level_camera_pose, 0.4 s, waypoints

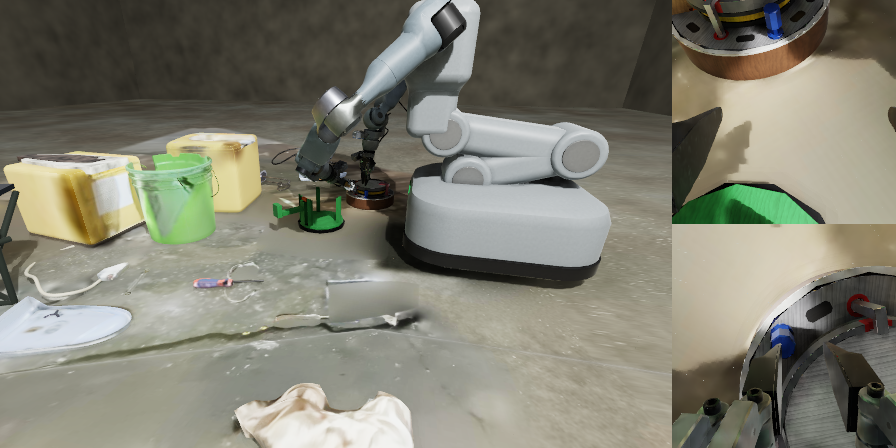R 135 471 1568, -11 99 0, -42 -5 91, 27. L 56 456 1417, 52 58 62, 73 7 -68, 92. Camera 603, 0 40 92, 100 0 0
R534618642489599500458495591027 L514614604552558562573507432092

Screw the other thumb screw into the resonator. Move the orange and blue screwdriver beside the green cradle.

R525615646489598519500481598038 L501611584544574551565513425079
